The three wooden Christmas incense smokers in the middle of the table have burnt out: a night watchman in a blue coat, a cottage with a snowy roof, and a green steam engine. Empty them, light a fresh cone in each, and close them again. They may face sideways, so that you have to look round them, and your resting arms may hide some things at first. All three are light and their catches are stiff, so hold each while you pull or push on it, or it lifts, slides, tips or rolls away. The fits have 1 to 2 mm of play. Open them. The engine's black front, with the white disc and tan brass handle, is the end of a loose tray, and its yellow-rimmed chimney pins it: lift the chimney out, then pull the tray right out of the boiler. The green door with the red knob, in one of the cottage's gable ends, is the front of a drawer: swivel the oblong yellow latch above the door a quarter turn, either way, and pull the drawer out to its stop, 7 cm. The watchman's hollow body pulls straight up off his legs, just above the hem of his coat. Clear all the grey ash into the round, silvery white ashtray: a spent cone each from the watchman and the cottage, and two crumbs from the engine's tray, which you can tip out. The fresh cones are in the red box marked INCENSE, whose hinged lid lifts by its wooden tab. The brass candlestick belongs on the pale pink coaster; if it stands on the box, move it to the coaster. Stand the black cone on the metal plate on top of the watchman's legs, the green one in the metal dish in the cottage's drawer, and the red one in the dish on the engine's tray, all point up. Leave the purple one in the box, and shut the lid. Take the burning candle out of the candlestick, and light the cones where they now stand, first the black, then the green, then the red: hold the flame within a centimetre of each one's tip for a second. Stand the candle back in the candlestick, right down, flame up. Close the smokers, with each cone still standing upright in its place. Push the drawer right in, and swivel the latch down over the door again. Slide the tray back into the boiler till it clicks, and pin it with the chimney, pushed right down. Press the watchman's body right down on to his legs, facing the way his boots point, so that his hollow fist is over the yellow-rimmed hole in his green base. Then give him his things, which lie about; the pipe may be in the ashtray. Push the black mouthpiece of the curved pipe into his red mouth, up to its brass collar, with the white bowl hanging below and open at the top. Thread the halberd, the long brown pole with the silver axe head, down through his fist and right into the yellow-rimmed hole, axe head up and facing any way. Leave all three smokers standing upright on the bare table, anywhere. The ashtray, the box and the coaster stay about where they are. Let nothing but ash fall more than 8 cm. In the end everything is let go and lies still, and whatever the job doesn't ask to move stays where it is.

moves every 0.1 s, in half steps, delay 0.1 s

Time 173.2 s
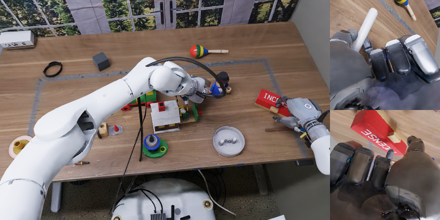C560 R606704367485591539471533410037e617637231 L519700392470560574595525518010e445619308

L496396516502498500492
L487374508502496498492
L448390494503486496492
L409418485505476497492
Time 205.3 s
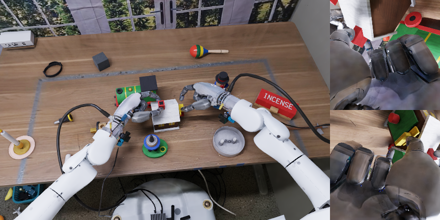C560 R516698373436576493505495400033e604653263 L495690368585550516477507597019e408657248

R501516492 L499514494
R501514492 L499512494
R501514494 L499512494
R501516496 L499512494
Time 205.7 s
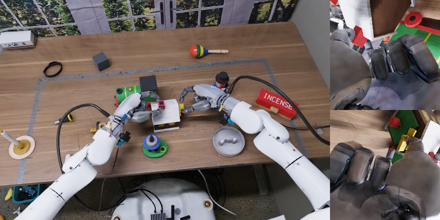C560 R517700373436576493505495400033e603653263 L495690368585550516477507597019e408657248

R501520496 L499512494
R500512498 L499512494
R500510502 L499512494
R499510506 L499512494
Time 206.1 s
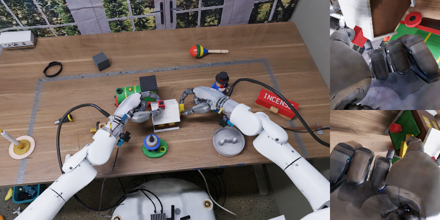C560 R517703372436576492505495400033e603653263 L495690368585550516477507597019e408657248

R499512506 L501512494
R500506502 L499512494
L499512494
L499512494
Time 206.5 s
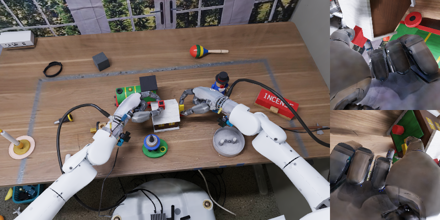C560 R517704373436576492505495400033e602654264 L495690368585550516477507597019e408657248

L499512494
L499512494
L499514494
L499514494
L499514494
R497492495 L499514494
R495486491 L499514494
R494482489 L499514494
R496484489498500502500 L501514494
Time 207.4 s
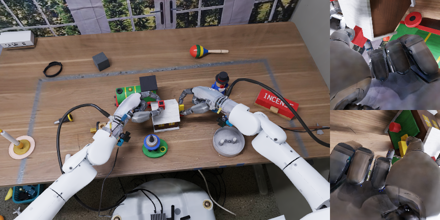C560 R516702372436576493505495400033e603654263 L495690368585550516477507597019e408657248

R497490492 L501514494
L499512494
L499512494
L501512494
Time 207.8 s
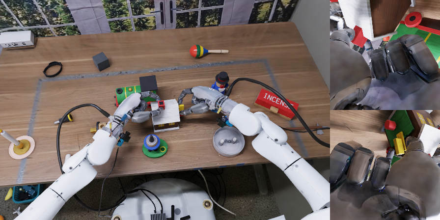C560 R515700371435576492505494400033e603653262 L495690368585550516477507597019e408657248

L501510494
L499510494
L499510494
L499510494
R500500500500500500465 L501510494
R500500500500500500465 L501510494
R500500500500500498495 L499510494
L499512494
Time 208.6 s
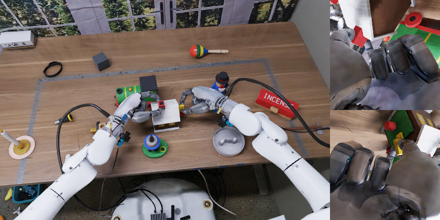C560 R515700371436576492505494400006e603653262 L496690367585550516477508597019e408657248

L499512496
L499510496
L499510496
L499510496
L499510496
L499510496
L499510496
L499510496
L499510496
R500500502500500502540 L499504496498500500531
R500500502500500502540 L499498496498500500531
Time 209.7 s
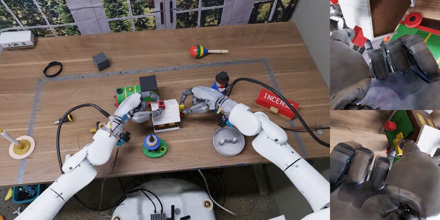C560 R515700371436576492505494400019e603653262 L496690367585550516477508597023e407657248

R500500500500500500540 L499498496498500500522
R498498500500500500540 L502488502
R510484501500500500540 L484480502
R522468501500500502524 L466470497
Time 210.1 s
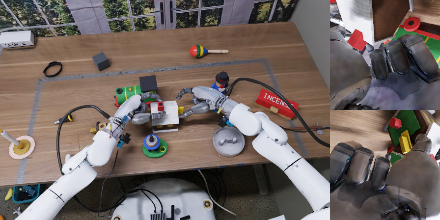C560 R516700371436577492505494400076e604653262 L495691366585551514478510597045e406657247

R516444514501498494508 L438468495501500504500
R502428525502498486500 L423472491501502508500
R457408542509494477500 L400494489502500516500
R426408552511492467500 L387514485501500522500
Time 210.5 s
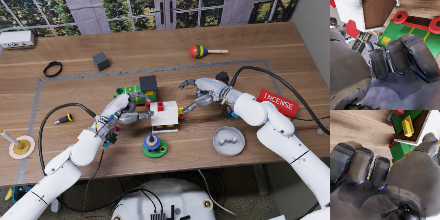C560 R517689376445583492505494400091e604650270 L480688364582556513478509597045e398650243

R395430555511488463500 L380526480496502526500
R384456562512488459500 L377526482496502528500
R393494551509488463500 L377526486498502528500
R407518543507490469500 L379528484498502528500
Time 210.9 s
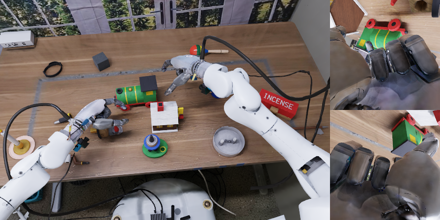C560 R501680387468595496509499400091e595648290 L460694360572569510478509597045e389640240

R439528529504494476500 L379530484498500528500
R457520520502494484500 L379528482498500528500
R482510512501498492500 L395524485496502524500
R492504501 L409518489497502520500
